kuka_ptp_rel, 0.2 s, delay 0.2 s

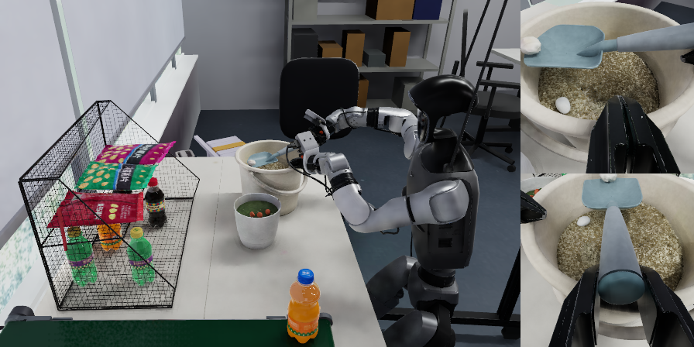R joints -21 -90 13 13 74 12 46, 338 -277 185, 75 52 -40, 58 -81 4, 24. L joints -76 3 -34 13 -57 53 23, 349 -173 185, 60 -71 -38, -76 -65 1, 0. Camera 307 948 746, 11 -88 -47, -99 -12 0

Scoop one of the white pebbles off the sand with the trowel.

R: PTP_REL {A1 2.29, A2 0.58, A3 -1.18, A4 -0.07, A5 1.40, A6 -1.52, A7 0.14}
R: GRIP(0.0)
L: PTP_REL {A1 -0.12, A2 0.16, A3 -0.07, A4 0.12, A5 0.02, A6 -0.02, A7 -0.46}
